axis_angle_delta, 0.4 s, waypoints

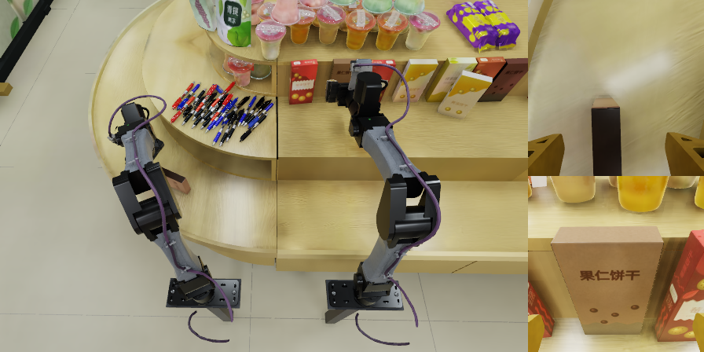R 549 -198 280, 96 0 -28, 0 -100 1, 93. L 391 442 115, 27 34 -90, 89 -44 10, 61. Camera -162 34 944, 51 3 -86, 1 -100 -2

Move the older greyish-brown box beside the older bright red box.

right position: 1.0 0.2 -0.2; rotation: -0.02 -0.73 -0.69 1.6; gripper: 9.3
left position: 0.0 0.0 0.0; gripper: 6.0
